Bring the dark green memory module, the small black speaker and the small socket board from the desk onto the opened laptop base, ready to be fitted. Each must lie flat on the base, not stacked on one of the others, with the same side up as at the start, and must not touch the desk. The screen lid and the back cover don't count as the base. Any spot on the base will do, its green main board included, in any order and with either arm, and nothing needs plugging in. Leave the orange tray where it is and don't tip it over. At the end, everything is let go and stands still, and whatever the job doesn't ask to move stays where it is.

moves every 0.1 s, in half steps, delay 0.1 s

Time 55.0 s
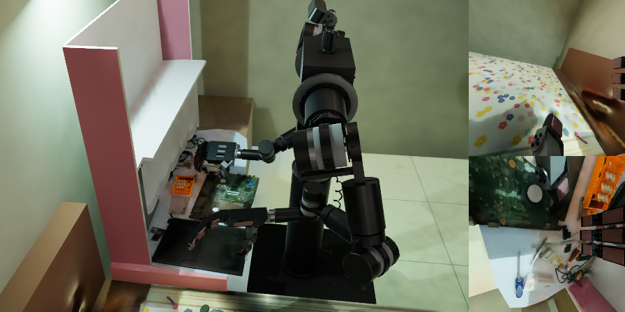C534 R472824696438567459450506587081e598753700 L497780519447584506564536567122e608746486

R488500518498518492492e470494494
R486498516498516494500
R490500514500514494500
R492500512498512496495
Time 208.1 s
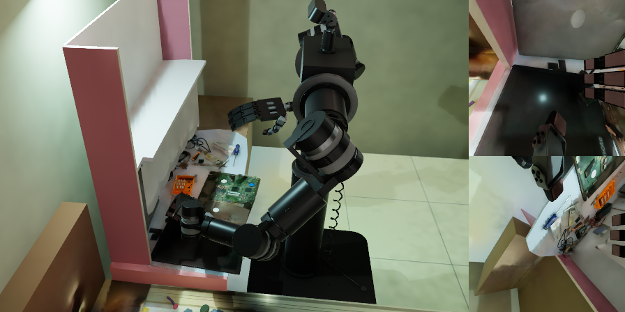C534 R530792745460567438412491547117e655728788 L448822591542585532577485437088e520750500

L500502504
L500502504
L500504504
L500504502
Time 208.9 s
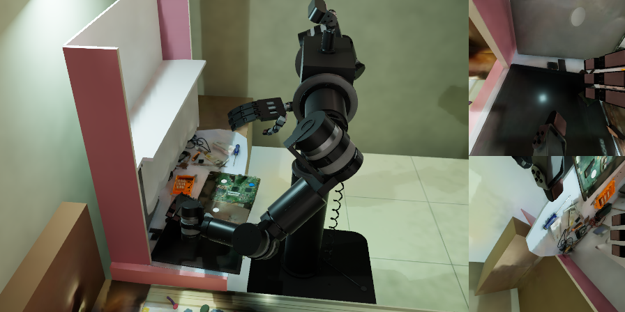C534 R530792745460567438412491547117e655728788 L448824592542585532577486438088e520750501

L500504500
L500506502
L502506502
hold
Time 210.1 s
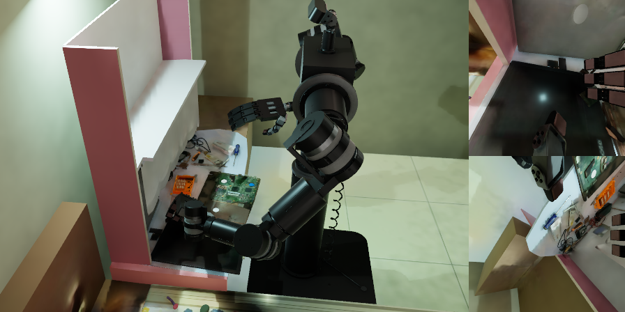C534 R530792745460567438412491547117e655728788 L449825594541585534579485441088e522751501

L504500504500496500500
L502500504
L502502504
L502500504500496500500
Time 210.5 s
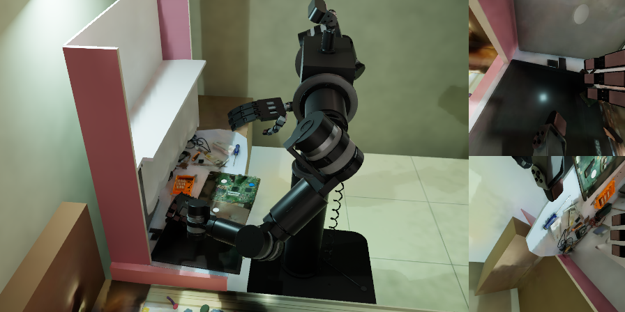C534 R530792745460567438412491547117e655728788 L449825594540585535581485443088e523752501

L504500506
L504502506500498500500
L502500504500496500500
L504500504
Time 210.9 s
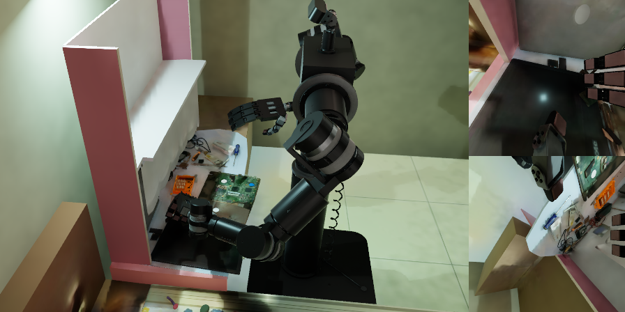C534 R530792745460567438412491547117e655728788 L449825595539585536582485445088e524752501

L504500504500496500500
L502500506
L504502506500498500500
L502500504
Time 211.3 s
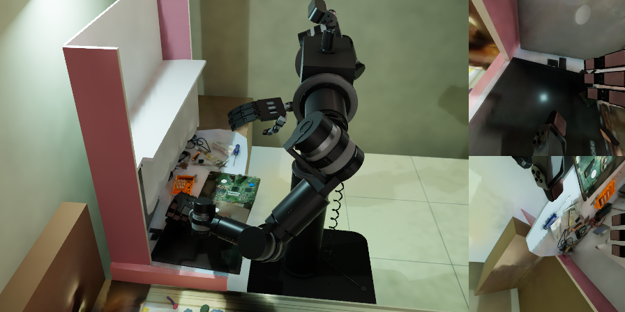C534 R530792745460567438412491547117e655728788 L450825596538585537584485447088e526753501

L502500504500496500500
L504500504
L504500504500498500500
L502500506500496500500
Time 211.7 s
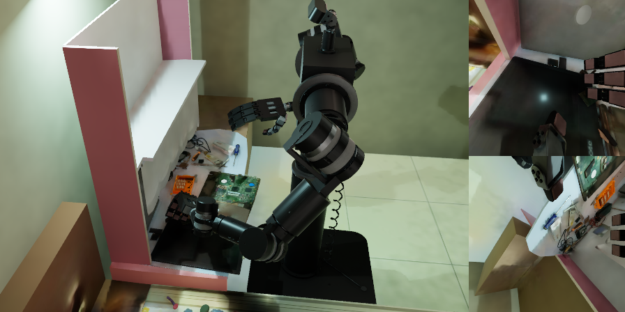C534 R530792745460567438412491547117e655728788 L450825597537585538585485450088e527754501

L504502506
L504502504500498500500
L502500504500496500500
L504500506
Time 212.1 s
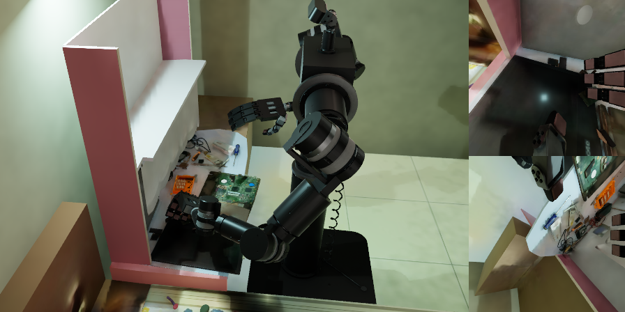C534 R530792745460567438412491547117e655728788 L451825598536585539586485452088e528754502

L504500506500496500500
L502500504
L504502504500498500500
L504500504
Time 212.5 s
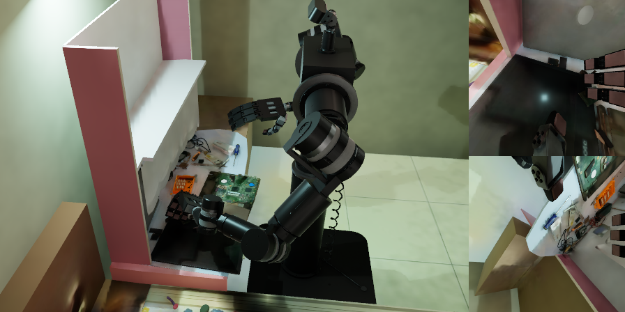C534 R530792745460567438412491547117e655728788 L451825599535585540588485454088e529755502

L504500506500496500500
L502500506
L504500506500498500500
L502500504500496500500
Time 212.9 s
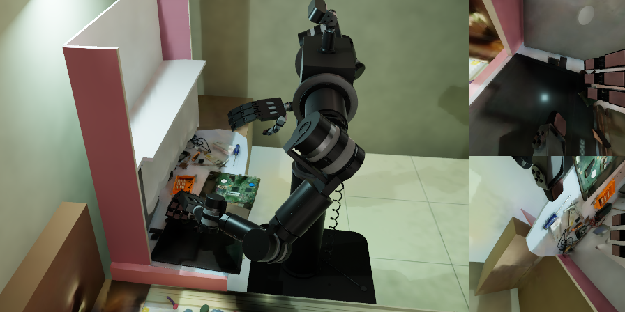C534 R530792745460567438412491547117e655728788 L452825600534585541589485456088e531755502

L502502504
L504502506500496500500
L504500506
L504500504
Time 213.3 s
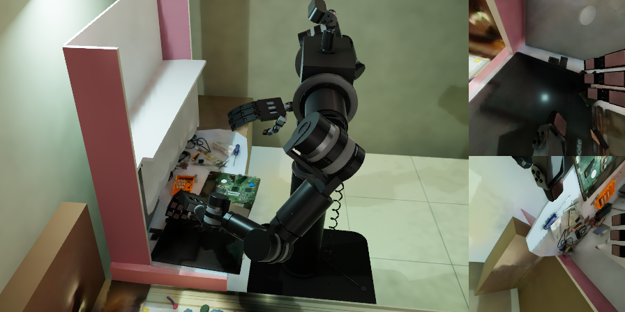C534 R530792745460567438412491547117e655728788 L452825600533585542590485459088e532756503

hold
hold
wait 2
L502500504
L502500506
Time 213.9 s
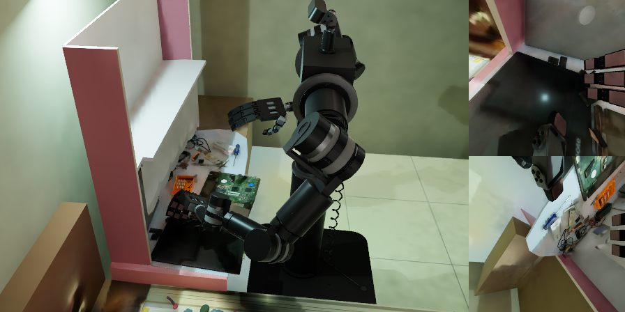C534 R530792745460567438412491547117e655728788 L452825601533585542590485459088e532756503

L500492504
L500486502
L500484500
L498482500
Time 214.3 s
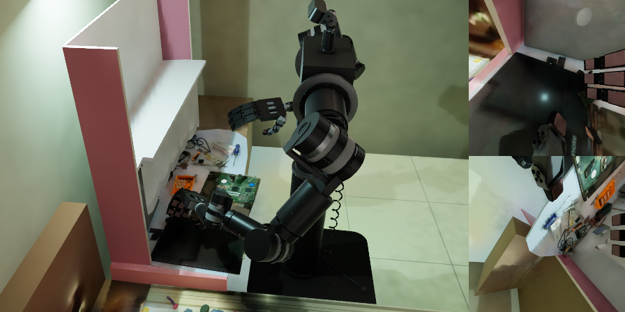C534 R530792745460567438412491547117e655728788 L453823602533584542590485459088e532756503

L492492508500504504500
L486500518502510508500
L484502522502512506500
L484502522502510506500
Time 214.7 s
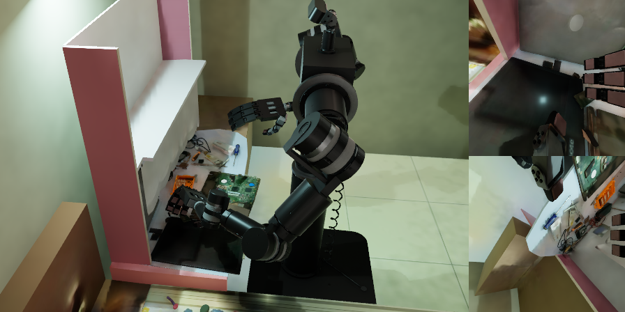C534 R530792745460567438412491547117e655728788 L451822604532586541588489454088e530755504

L490500514502506504500
L490502514502506502492
L484502520502510506492
L486500520502510506500
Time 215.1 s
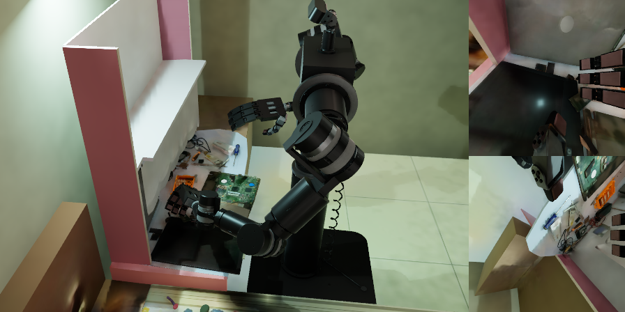C534 R530792745460567438412491547117e655728788 L448822608531587539585493448079e526754508

L488500518502508506500
L488502516502508506500
L490502514502508504496
L490502514502508504500
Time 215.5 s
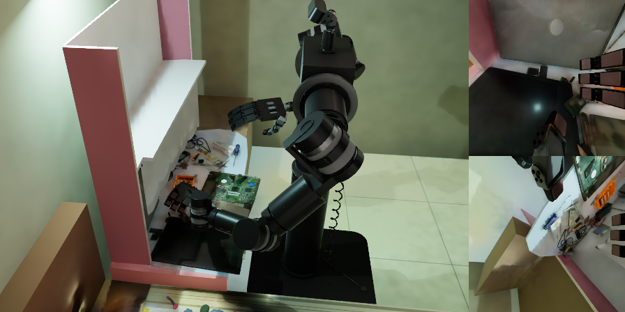C534 R530792745460567438412491547117e655728788 L445823611529588538582498442076e522753513

L490502512502506504500
L492500510502506502500
L494500510502506502500
L492500510500504504500
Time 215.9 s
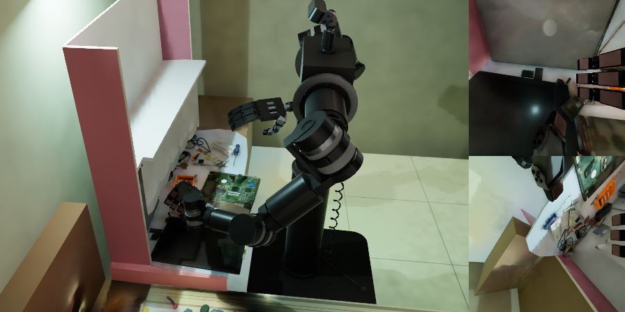C534 R530792745460567438412491547117e655728788 L444823614529588538578501438074e519752517

L494502508500504504500
L496502508502504502500
L496500506502504502500
L496500504
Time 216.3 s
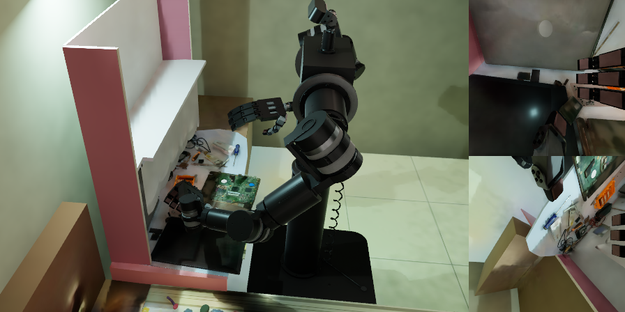C534 R530792745460567438412491547117e655728788 L443824615528588537576503435074e517750520

L496504504500504502500
L496504504500506504500
L496502504
L498502504502502502500
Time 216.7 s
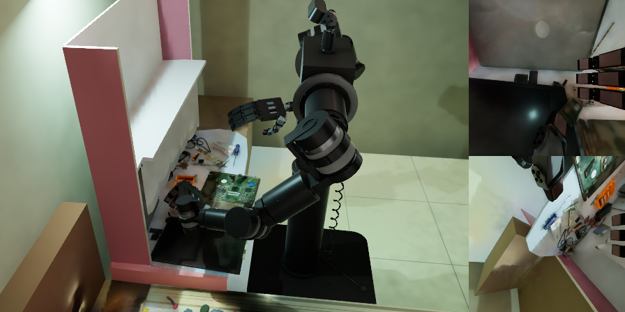C534 R530792745460567438412491547117e655728788 L442825616527589537574505433074e516749522

L498502504502504502500
L498502504
L498502504500504502500
L498502502
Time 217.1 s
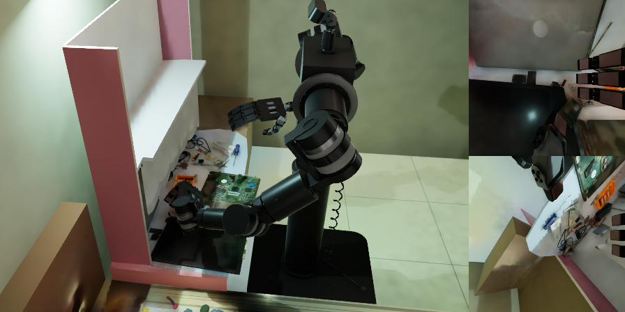C534 R530792745460567438412491547117e655728788 L442825617527589537572506431074e514748525

L498502502502504502500
L498502504
L496502504500502502500
L498502504500504504500
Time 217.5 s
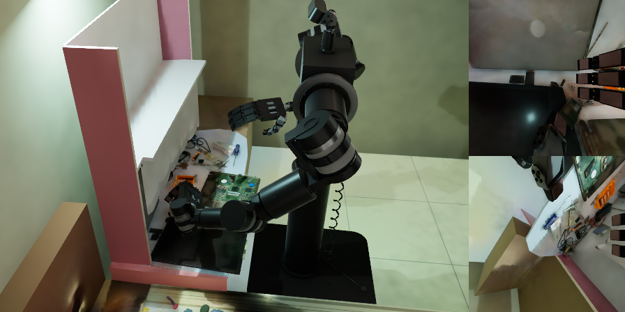C534 R530792745460567438412491547117e655728788 L441826617527589536570508429074e512747528

L498502502
hold
hold
hold
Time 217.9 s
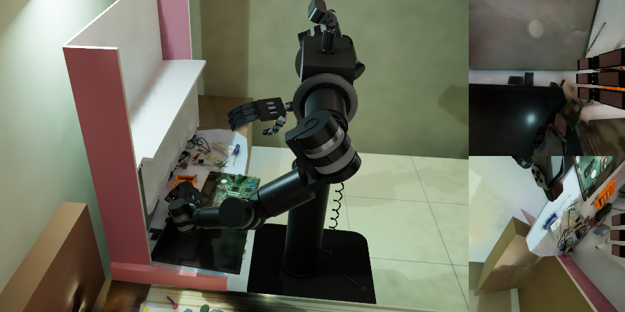C534 R530792745460567438412491547117e655728788 L441826618526590536569509428074e511746529

hold
L500502502
L500502504
L500502504
L500504502498500498500
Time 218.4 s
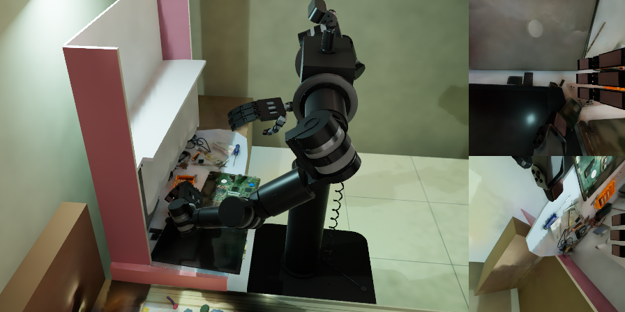C534 R530792745460567438412491547117e655728788 L441827618526590536569509428074e511745530

L500504504
L498504504
hold
L500504500
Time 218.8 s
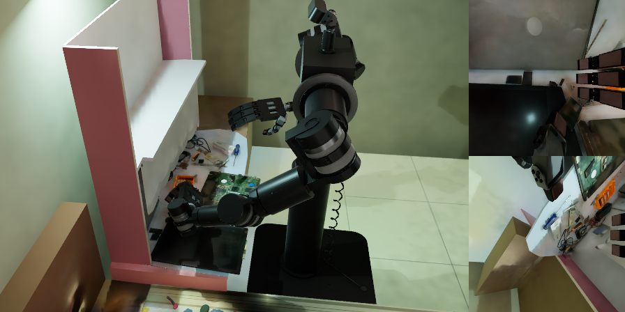C534 R530792745460567438412491547117e655728788 L441827619527590535569508428074e510745532

L500504500
L500504502
L500504500
L500502500
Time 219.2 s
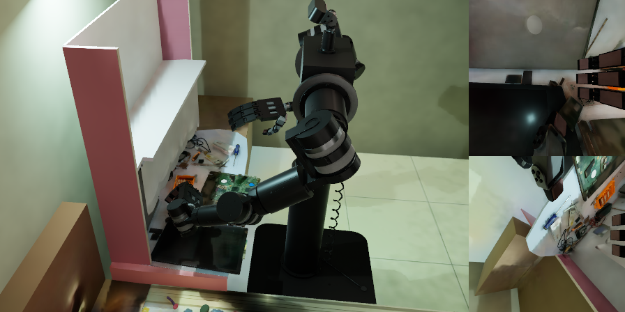C534 R530792745460567438412491547117e655728788 L441828619527590535569508428074e510744534

hold
hold
hold
L500502502498500500493
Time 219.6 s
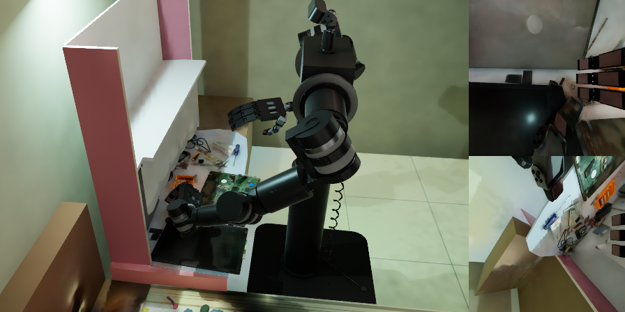C534 R530792745460567438412491547117e655728788 L441828619527590535569508428074e510744534

L500504502498500500493
L500504502
L498502502498500498500
hold
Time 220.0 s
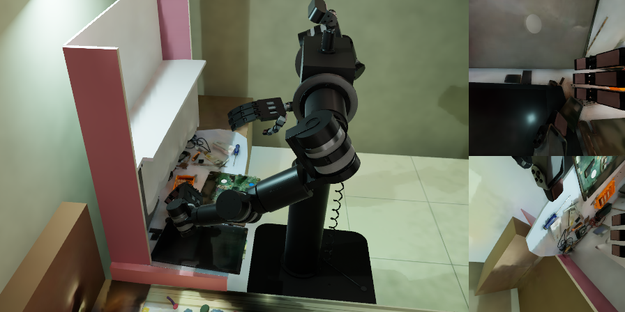C534 R530792745460567438412491547117e655728788 L441829619527590535569507428066e509743535

hold
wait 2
L500502502500500500493
L500502502500500500493
hold
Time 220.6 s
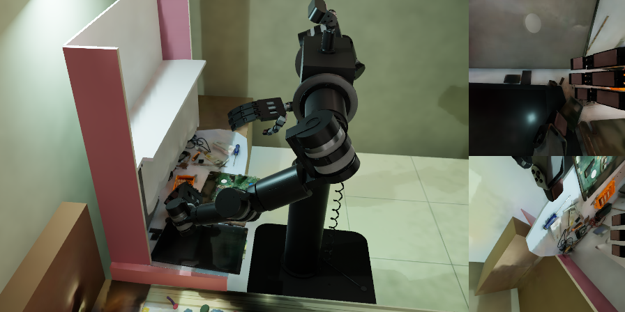C534 R530792745460567438412491547117e655728788 L440829619527590534569507428058e509743536

hold
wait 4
L500498500500500500496
hold
L500498500500500500496
